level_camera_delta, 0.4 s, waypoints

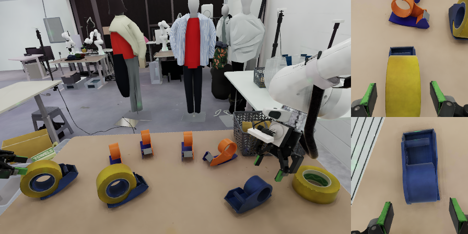R 266 462 481, -37 91 -18, -43 0 90, 75. L -557 425 532, 67 59 45, 57 -2 -82, 70. Camera 569, -3 45 89, 100 7 0

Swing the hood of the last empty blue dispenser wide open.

R477536489505501489496 L589433544487505487476
